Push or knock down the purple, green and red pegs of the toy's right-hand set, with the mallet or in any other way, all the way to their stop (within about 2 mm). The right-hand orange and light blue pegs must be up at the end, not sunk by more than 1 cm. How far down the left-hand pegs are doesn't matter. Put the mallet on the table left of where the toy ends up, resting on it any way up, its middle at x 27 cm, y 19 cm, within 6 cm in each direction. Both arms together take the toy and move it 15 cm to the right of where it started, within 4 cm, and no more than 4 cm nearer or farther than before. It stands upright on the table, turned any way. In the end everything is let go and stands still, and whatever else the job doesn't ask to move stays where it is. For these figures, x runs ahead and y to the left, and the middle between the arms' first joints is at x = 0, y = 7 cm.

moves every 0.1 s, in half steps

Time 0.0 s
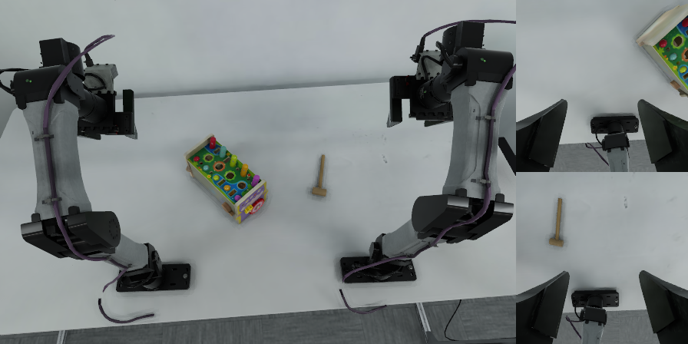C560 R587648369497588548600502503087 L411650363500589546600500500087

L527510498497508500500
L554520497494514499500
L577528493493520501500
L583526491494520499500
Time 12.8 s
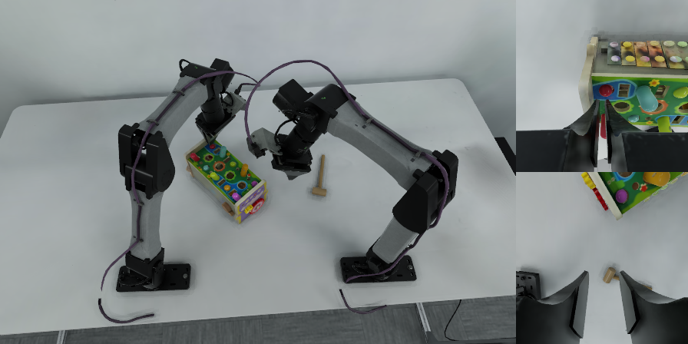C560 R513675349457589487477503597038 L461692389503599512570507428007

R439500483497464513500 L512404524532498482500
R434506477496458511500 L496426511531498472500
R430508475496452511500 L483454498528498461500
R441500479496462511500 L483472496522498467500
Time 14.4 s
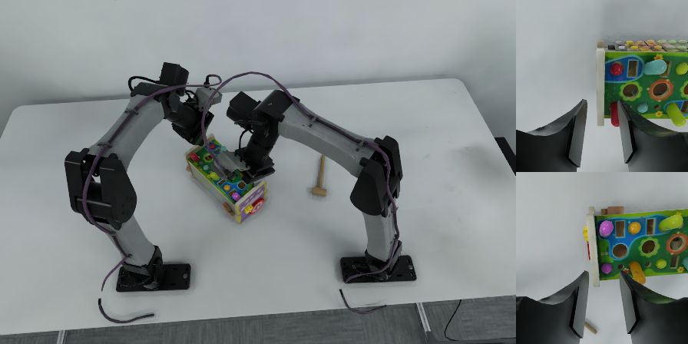C560 R489681346461586469432496574038 L452686387533588533571500430038

R494498471487488497500 L510470512519504479500
R498498473487492497500 L513470513517504483500
R501496476487494497500 L512470511516504484500
R502496475487494497500 L510472510514504486500
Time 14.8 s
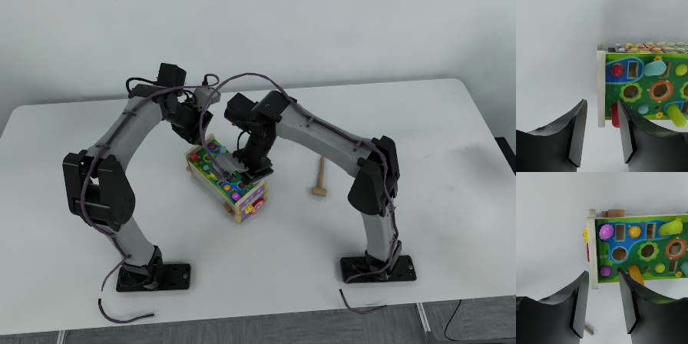C560 R489681345461586468431496572038 L453686387535587534571499429038

R502496475487494497500 L510472510514502486500
R501496476487494497500 L509474508514502489500
R502498477487496497500 L508482506509502492500
R503500482490498498500 L505492506505502496500
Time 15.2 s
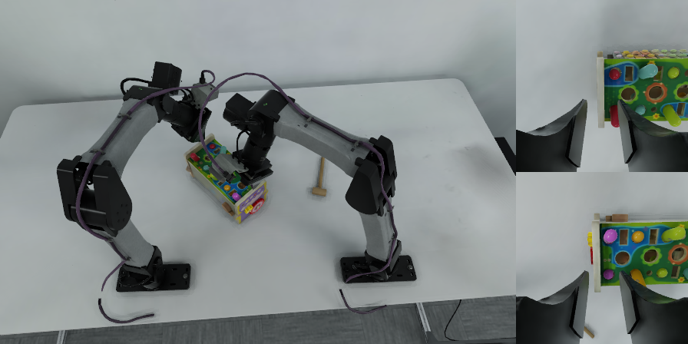C560 R489681343462585464429499571038 L454682388540583539570500428038

R504500489 L501502504
R502498496 L498504501
L497506500
L499506498
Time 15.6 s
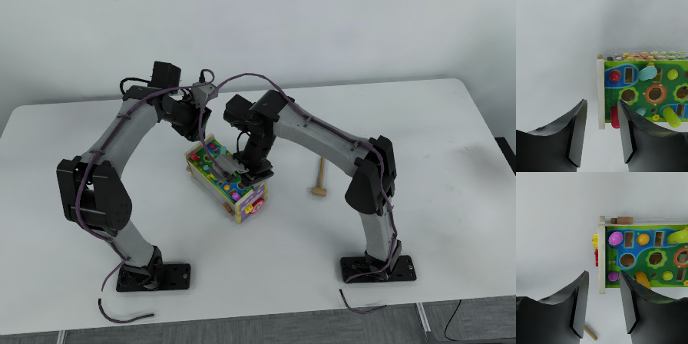C560 R489681342463585461429501570038 L454682388541582540570500428038

L499506498
L499506498
L499506498
L499506498
L499506498
L499506498
L499504498
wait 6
R501512502504500499500 L500514503
R503524500506498495500 L501524504500498500500
R506544501509498492500 L502542506
R508560501512496490500 L505550512
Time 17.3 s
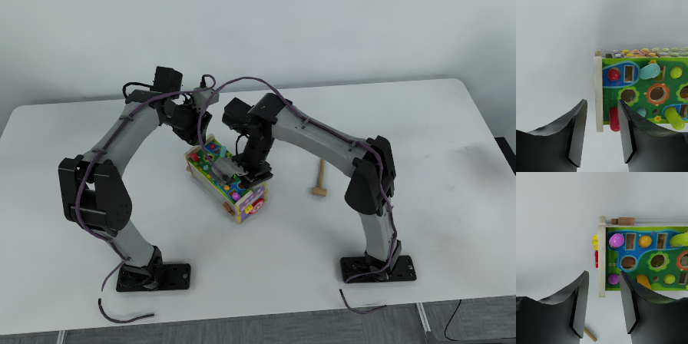C560 R489684341465585461428502570038 L454687387541583537569498428038

R508560504511498491500 L504544517
R505548509513498497500 L504538520506496498500
R502538512511500501500 L504534520506496498500
R502538509510500502500 L504532517506496498500
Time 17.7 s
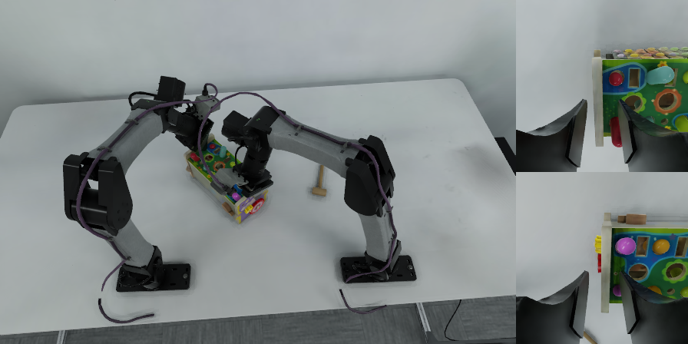C560 R490693341469587462428504569038 L454694387541583537569498428038

R502522509510500502500 L506520516504496499500
R501508507508500504500 L504510515
R502504506507500502462 L504502515504496499462
R505504506507500502462 L502502512503496500462
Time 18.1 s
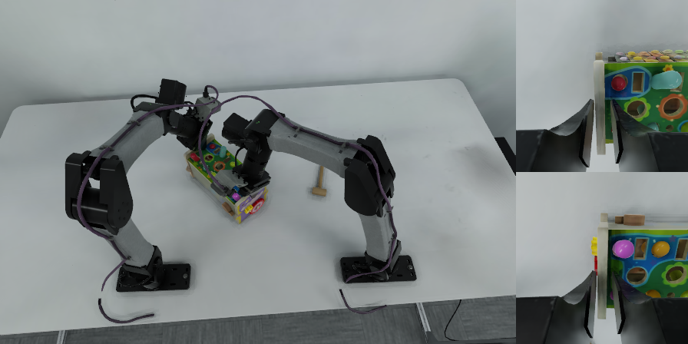C560 R489695341468587463428503569015 L454695388540583539570500428016

R508502504507500499481 L502502509503496500480
R507502505507500499490 L502502506500498497490
R505502503506500501489 L502502506500496497490
R505502503506500501489 L502502506500498497490
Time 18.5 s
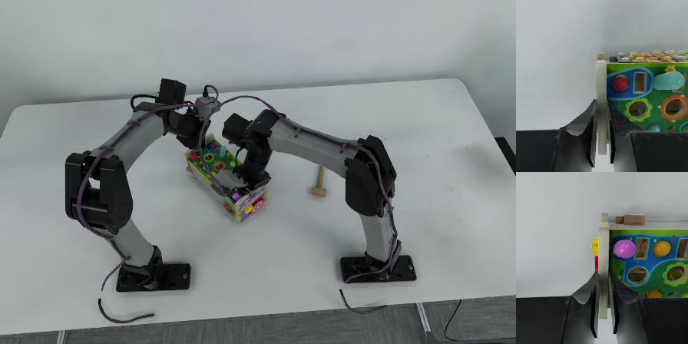C560 R489695341467587464428502569011 L454695389540583539570500429011

R505486503 L504486505
R505468503 L504468505
R505448503 L504448505
R504428502 L504428505
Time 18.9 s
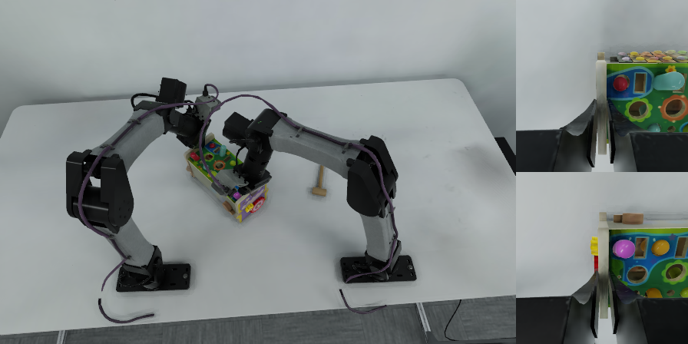C560 R490693342468588466428501570011 L454694389539583539571499430011

R503434497 L504428502
R502450496 L503440500
R501468492 L502460496
R501472492 L502466496
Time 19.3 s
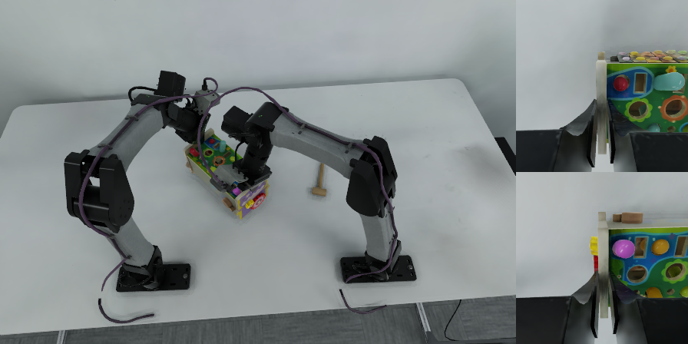C560 R490689343468589467429501570011 L454691390540583539571499430011

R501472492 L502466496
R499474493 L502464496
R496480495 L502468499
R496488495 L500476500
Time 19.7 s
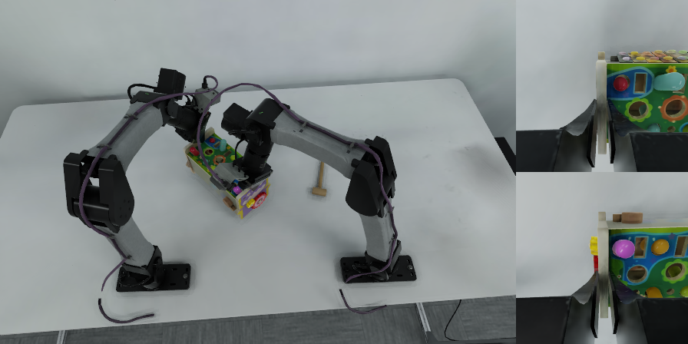C560 R490686342469589467428501570008 L455688389540583538571498430009

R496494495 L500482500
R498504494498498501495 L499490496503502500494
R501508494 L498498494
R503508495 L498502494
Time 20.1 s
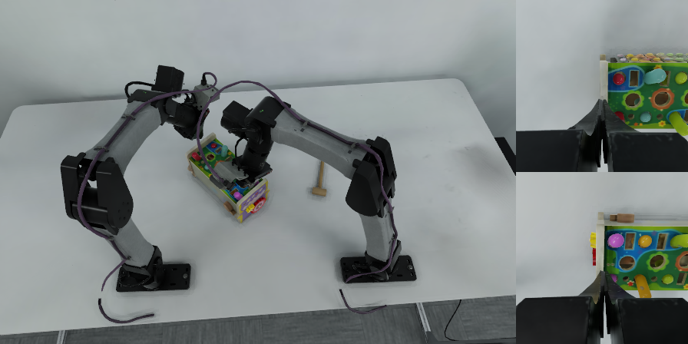C560 R490685342467588466427499568000 L455686390540582540571500429000

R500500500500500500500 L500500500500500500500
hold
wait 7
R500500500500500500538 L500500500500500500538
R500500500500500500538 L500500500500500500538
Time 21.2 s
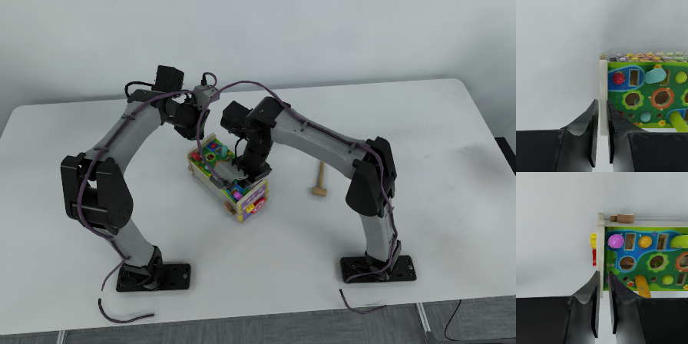C560 R489685342467588466427499568010 L455686390540582540570500429010

R500500500500500500527 L500500500500500500528
hold
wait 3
R503508500 L504514502
R507516502499502498500 L507528502
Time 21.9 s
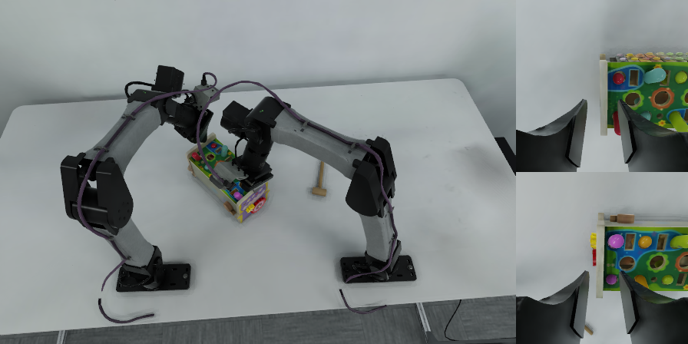C560 R490685342468588466427500568037 L455686390540582540570500429038

R510528502 L507540502
R509534505 L507550502
R502534509 L507552505
R495530512504502505500 L506550508
